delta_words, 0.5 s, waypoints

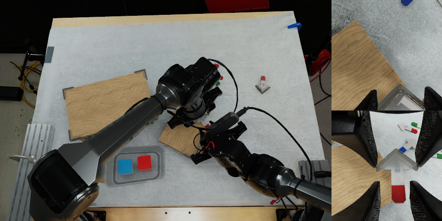R 98 731 224, -30 61 74, 82 -23 52, 29. L 76 728 264, 25 97 8, 81 -25 53, 44. Camera 837, -2 93 36, 100 2 0

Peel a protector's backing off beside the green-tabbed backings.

R down 4 tipaway 0 open 1 L tipaway 0 close 43
